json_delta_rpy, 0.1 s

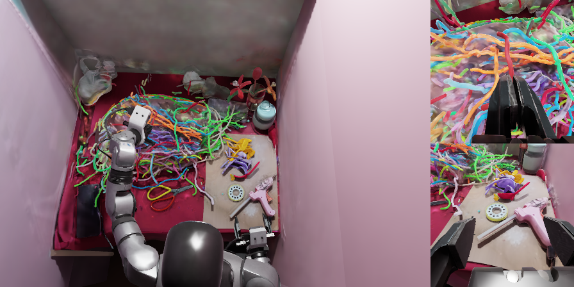R 160 -138 95, 92 18 -33, 19 -98 -1, 80. L 429 203 159, 64 -25 -73, -36 -93 1, 3. Camera 42 -20 1108, 34 1 -94, 5 -100 1

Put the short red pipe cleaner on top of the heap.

{"left": {"position": {"x": -0.6, "y": 0.2, "z": 1.4}, "grip": 0.53}}
